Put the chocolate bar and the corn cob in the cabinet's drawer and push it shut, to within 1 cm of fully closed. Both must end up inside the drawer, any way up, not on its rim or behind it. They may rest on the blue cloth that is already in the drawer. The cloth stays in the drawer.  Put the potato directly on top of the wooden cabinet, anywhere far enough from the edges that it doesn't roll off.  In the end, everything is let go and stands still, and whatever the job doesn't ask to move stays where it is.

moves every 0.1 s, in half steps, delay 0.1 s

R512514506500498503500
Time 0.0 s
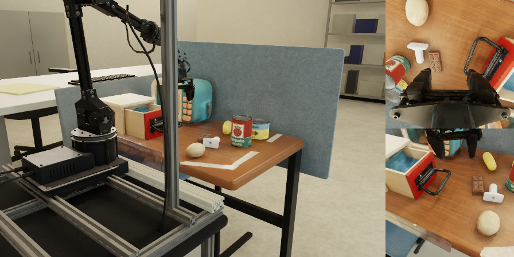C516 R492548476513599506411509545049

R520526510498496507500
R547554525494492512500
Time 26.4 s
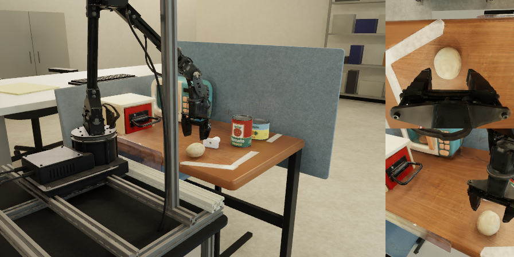C516 R501568452498600499428499570048

R504500492
R504500492
R504500492
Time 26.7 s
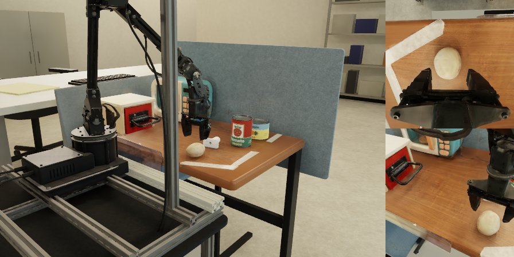C516 R501568452498600499428499570048

R501500494
R502500496
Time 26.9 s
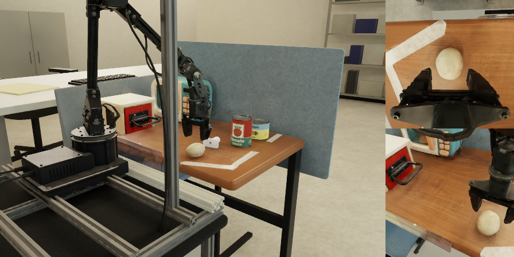C516 R502568452499600500428500570048

hold
hold
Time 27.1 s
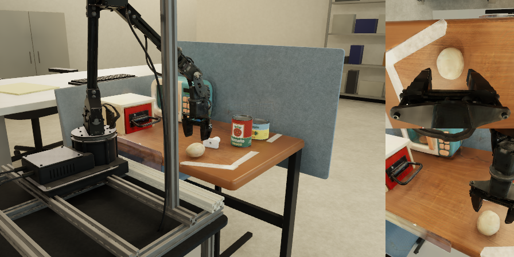C516 R502568451499600500428500570048

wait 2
R497516500
R493534498
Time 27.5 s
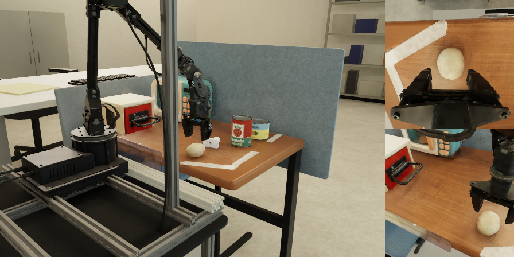C516 R503568451500600500429500570048

R488542494
R488546494
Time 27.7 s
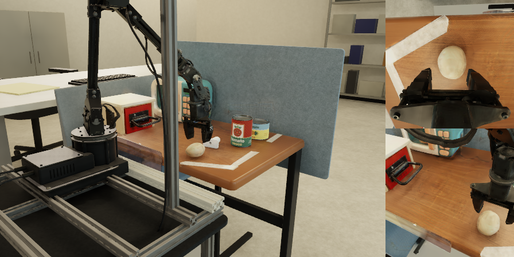C516 R503571452502600501429501570048

R492538496
R492534496
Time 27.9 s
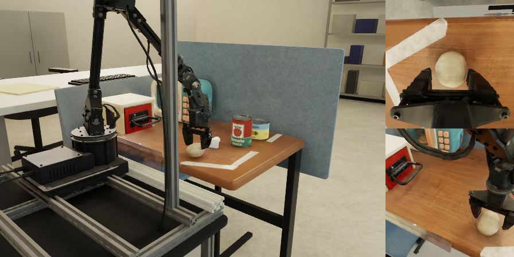C516 R502575451502600501428501570048

R492520496498500504494
R492510496498500504494
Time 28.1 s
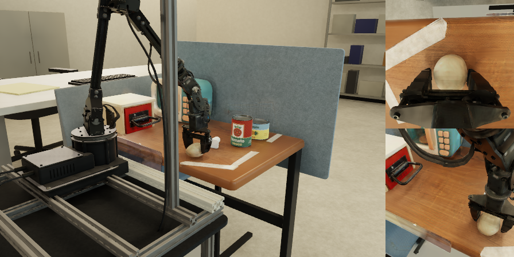C516 R502577451502600501428501570047

R496504498500500503488
R496504498500500503488
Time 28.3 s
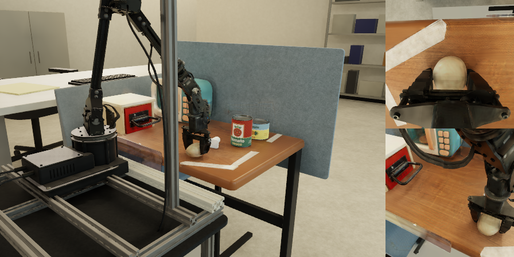C516 R502578451501600501428500570044

R495504496500500503488
R493504498500500503488
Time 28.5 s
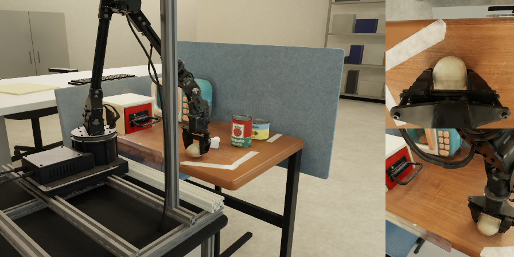C516 R502578451501600501428500570043

R496504498498500501494
R496504498498500501494
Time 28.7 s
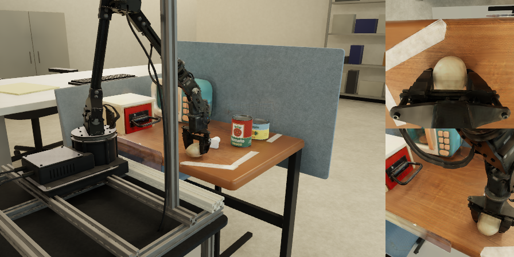C516 R502578451501600501428500570042

R499502498498500501494
R497502500498500501504
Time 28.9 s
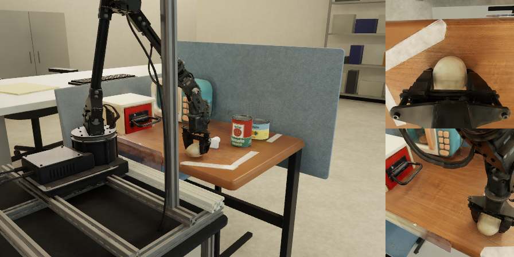C516 R502578451501600501428500570043

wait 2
R500486500
R503468500
R480448526500494500500
R462430555502486496500
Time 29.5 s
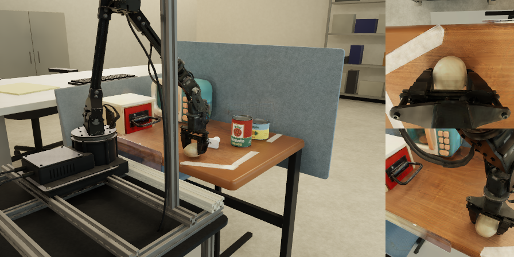C516 R500576451497600500429498570043

R449424577504478495500
R441428584502476496500
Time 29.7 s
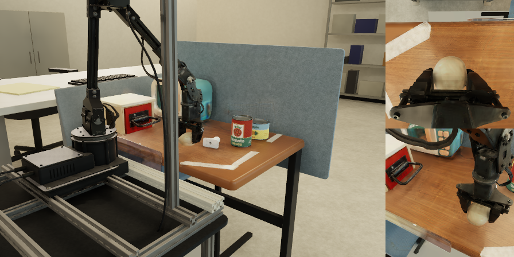C516 R495570457497600500426498567043

R434434588502476496500
R434438594505476494500
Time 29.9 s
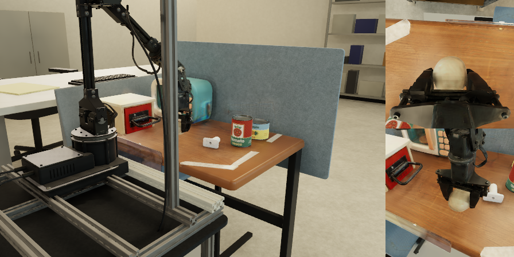C516 R488565464496600498422498562043

R430446597505474494500
R428454596504474495500
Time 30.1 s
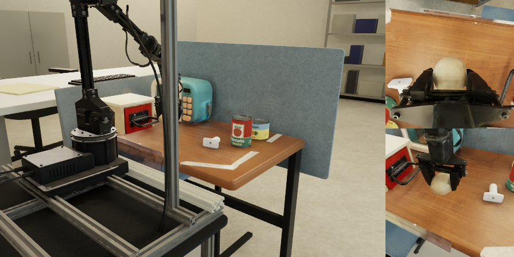C516 R481560473497600498417498556043

R424460594503476498500
R422462595503476498500
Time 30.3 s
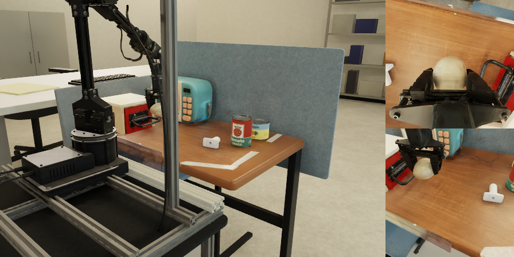C516 R473555483498600500413498550043

R421470594502476499500
R421468594502476499500
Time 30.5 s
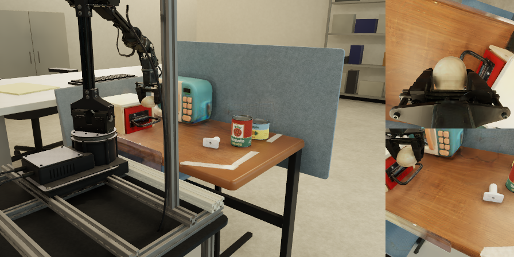C516 R466553492498600500410498544043

R421470591502478499500
R421470591502478499500
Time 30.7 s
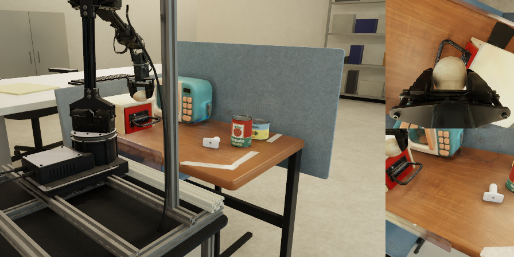C516 R458550501498600500407498537043

R433478574502480499500
R446488562502484499500
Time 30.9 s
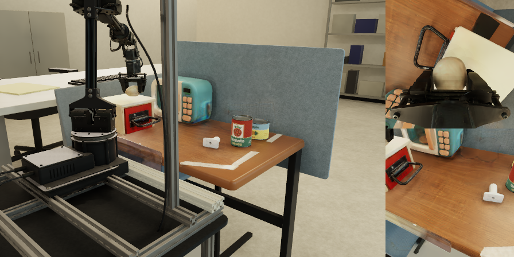C516 R451548510498600500405498530043

R468508534500492500500
R483524518
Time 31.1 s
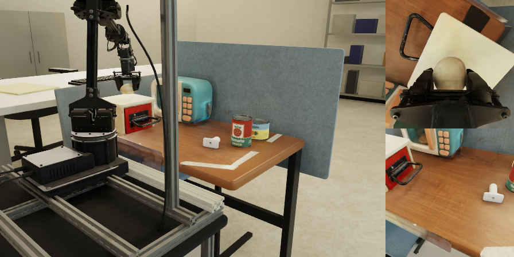C516 R446548515498600500403498526043

R493524508
R496518505
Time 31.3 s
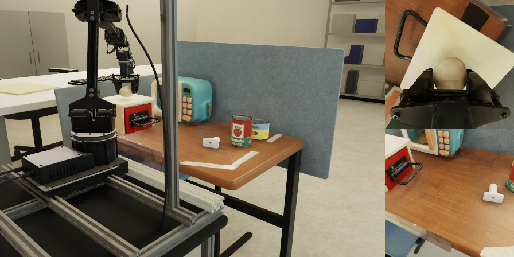C516 R446551516498600500403498525043

R495508504
R497500502
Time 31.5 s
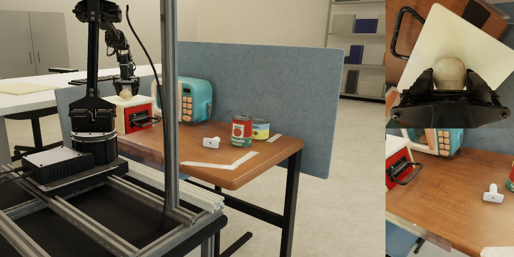C516 R446552517498600500403498525043

R495498504
R494498502
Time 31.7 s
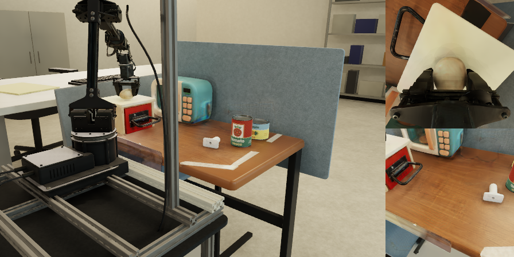C516 R446552517498600501403498525043

R496498501
R497498502
hold
R496498501
R497498500
hold
R498498501502500499514
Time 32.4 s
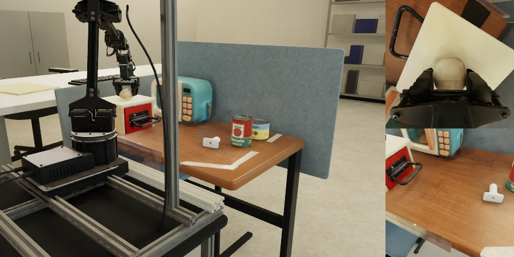C516 R445552517498600501403498525043

R500498500500500500507
hold
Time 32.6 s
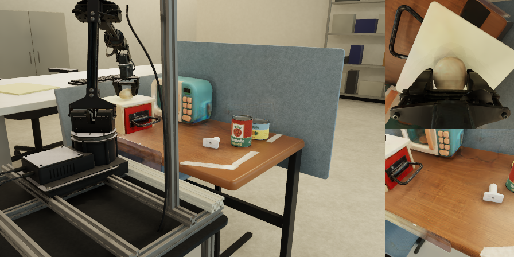C516 R445552517498600501403498525046

hold
hold
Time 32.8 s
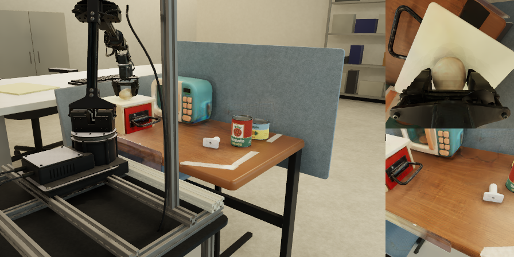C516 R445553517498600501403498525048

hold
R503484500
R502470499
R504448499
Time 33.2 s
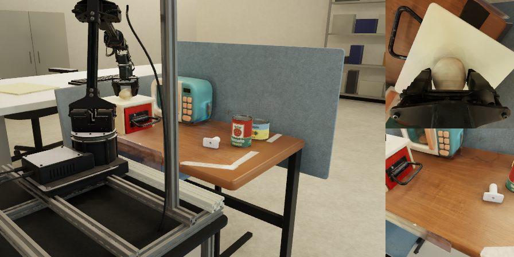C516 R445552516498600500403499525048

R506434501
R512426493
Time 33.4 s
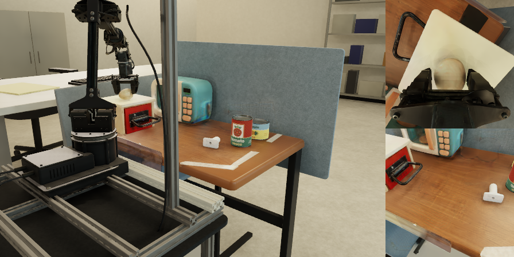C516 R445549516498600497403499525048

R518428481
R533442464
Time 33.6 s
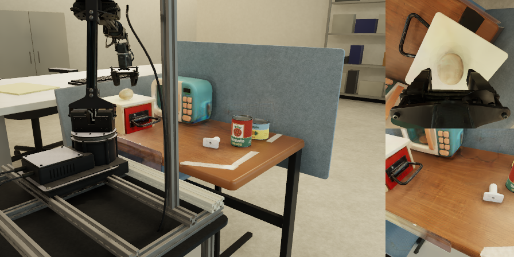C516 R445542514498600498403499525048

R543452451
R537466459
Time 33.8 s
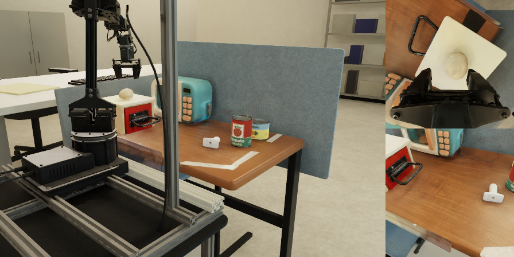C516 R449536512498600500403498524048

R525480470
R511490484
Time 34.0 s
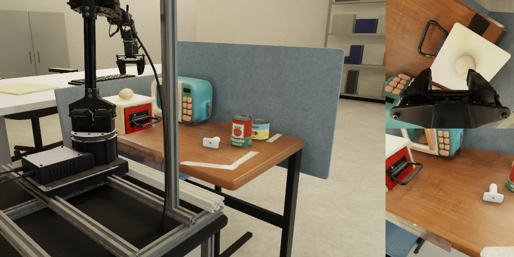C516 R452534508499600501403498525048

R504492492
R504496495
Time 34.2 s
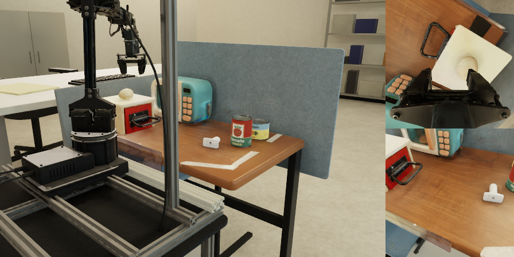C516 R453533507499600501403498525048

R504496495
R502496496
R504496495
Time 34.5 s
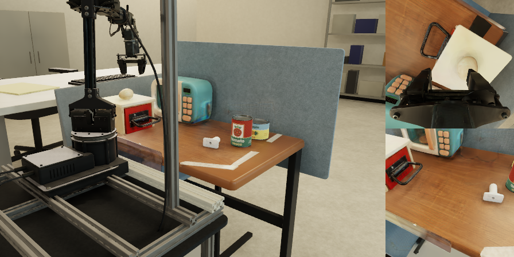C516 R453533507499600501403498525048

R503496498
R502498496
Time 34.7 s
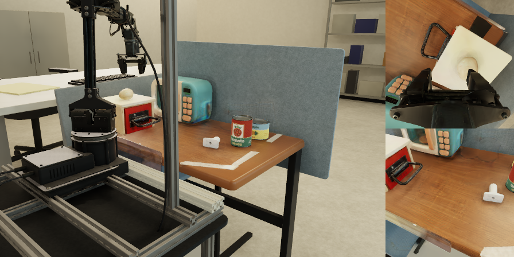C516 R453533507499600501403498525048

hold
hold
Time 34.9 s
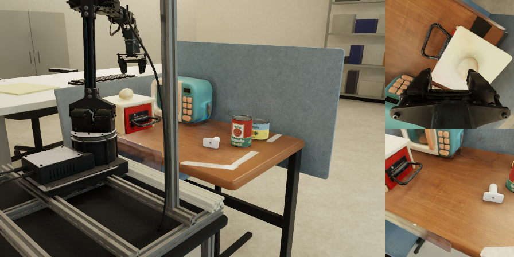C516 R453533507499600501403498525048

hold
hold
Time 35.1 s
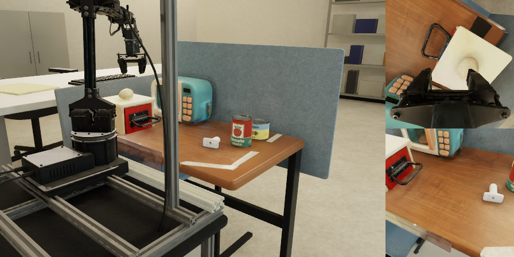C516 R453533507499600501403498525048

hold
hold
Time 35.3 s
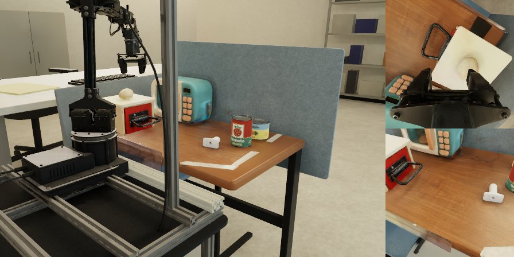C516 R453533507499600501403498525048

hold
hold
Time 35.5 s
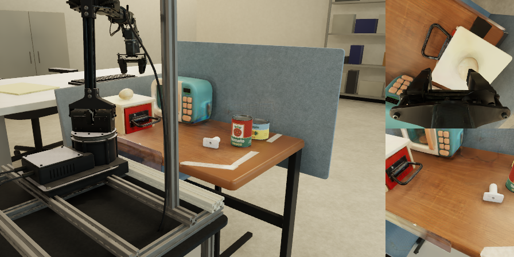C516 R453533507499600501403498525048

hold
hold
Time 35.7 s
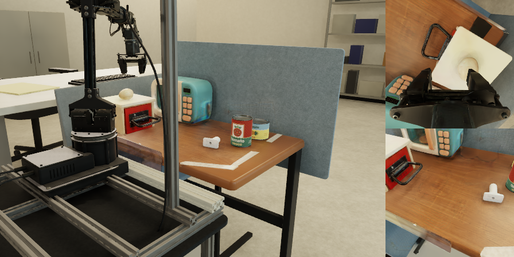C516 R453533507499600501403498525048

hold
hold
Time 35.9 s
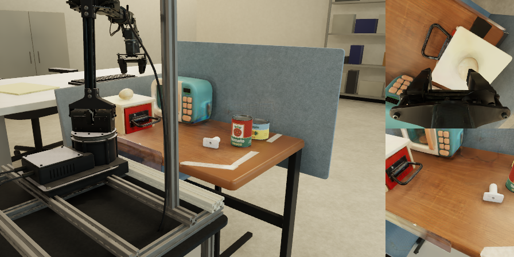C516 R453533507499600501403498525048

done
